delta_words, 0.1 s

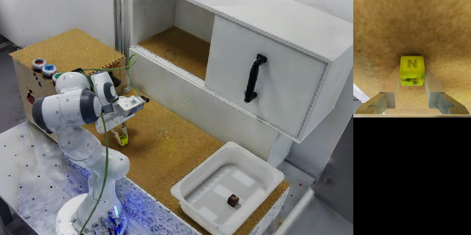R -165 1268 1308, 33 89 -31, 69 0 72, 34. Camera 1287, 4 65 76, 100 -7 0

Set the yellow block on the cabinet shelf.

R right 10 up 58 away 17 ccw 5 close 34
